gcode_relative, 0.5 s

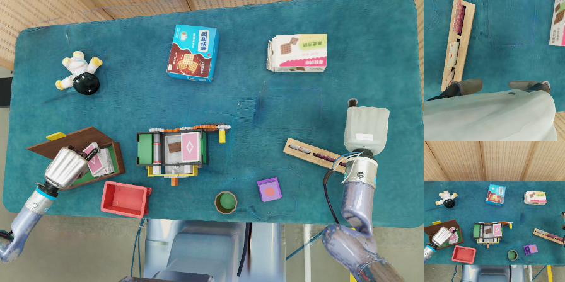R 453 -459 158, 15 6 -99, 99 -9 14, 39, tips -6 95 117, -20 136 140, -25 92 89, -46 87 89, -60 89 72. L 365 285 105, 5 -34 -94, 73 -63 27, 60, tips 30 88 123, 48 146 135, 43 85 81, 56 87 66, 71 88 55. Camera 342 -253 906, 10 19 -98, 1 -98 -19

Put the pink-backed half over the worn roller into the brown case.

T1 G91 G1 X0.0 Y0.0 Z0.0 A0.0 B0.0 C0.0 S45.7
T2 G91 G1 X-14.9 Y50.5 Z-7.1 A7.0 B2.7 C-4.0 S43.4
